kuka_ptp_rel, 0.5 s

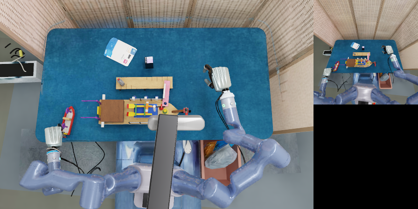R joints 56 -46 2 -115 -41 65 -13, 500 -201 331, 19 65 -74, 88 23 42, 29, tips -33 83 130, -32 134 132, -28 83 92, -42 84 79, -72 98 93. L joints -13 -75 32 -84 61 100 22, 194 546 96, 9 9 -99, 99 8 10, 50, tips 19 74 127, 16 144 128, 15 85 84, 29 85 71, 58 99 87. Camera 167 9 1422, 17 1 -99, 6 -100 0

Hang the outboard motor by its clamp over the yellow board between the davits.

R: GRIP(33.4)
L: PTP_REL {A1 1.00, A2 -2.56, A3 -0.73, A4 4.42, A5 -0.42, A6 -0.86, A7 -1.79}
L: GRIP(55.7)
